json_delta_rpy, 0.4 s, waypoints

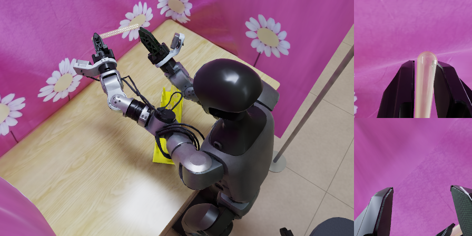R 374 -67 382, 75 5 65, 55 -60 -58, 46. L 503 -2 328, 85 -49 20, -14 17 98, 14. Camera -117 397 1027, 31 -41 -86, -78 -63 2

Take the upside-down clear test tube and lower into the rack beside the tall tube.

{"right": {"position": {"x": 33.6, "y": -15.1, "z": -59.9}, "rotation": {"roll": 27.2, "pitch": 18.3, "yaw": 4.2}, "grip": 0.55}, "left": {"position": {"x": 0.0, "y": 0.1, "z": 0.0}, "grip": 0.00}}
